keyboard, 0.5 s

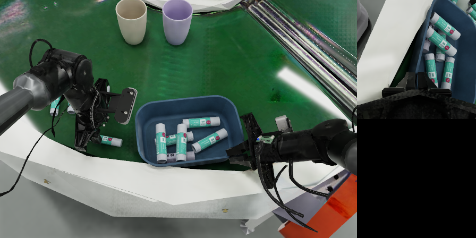R 159 660 268, -64 75 17, -35 -49 80, 4. L -139 665 329, 11 99 0, 18 -2 98, 41. Camera 730, 5 88 47, 100 -6 0

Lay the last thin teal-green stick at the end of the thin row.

R> x3
